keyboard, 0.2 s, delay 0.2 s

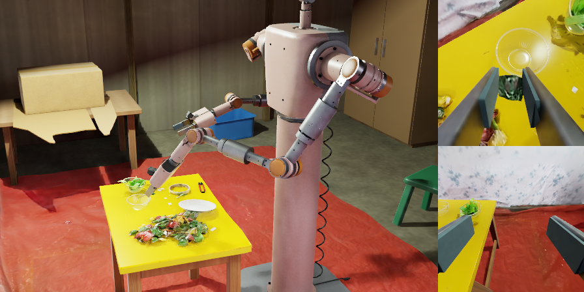R -178 715 2167, -89 34 -31, -32 1 95, 78. L -252 808 1730, -57 80 19, 31 -1 95, 23. Camera 893, 0 34 94, 100 0 0

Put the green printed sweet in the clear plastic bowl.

L> a1 w3 x2
